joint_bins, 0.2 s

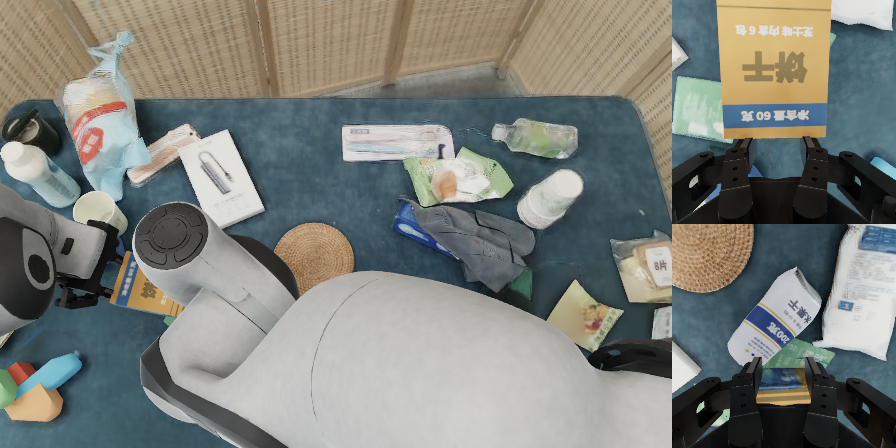R joints 8 12 35 -137 -8 152 110, 367 125 119, 3 10 -99, -96 27 0, 40. L joints 1 -3 7 -152 -14 146 80, 411 289 116, -2 -14 -99, -96 27 -2, 40. Camera 204 -43 858, 34 -5 -94, -8 -100 2

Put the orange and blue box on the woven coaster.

119 121 128 119 142 131 108 119 122 130 122 130 125 130 118 120
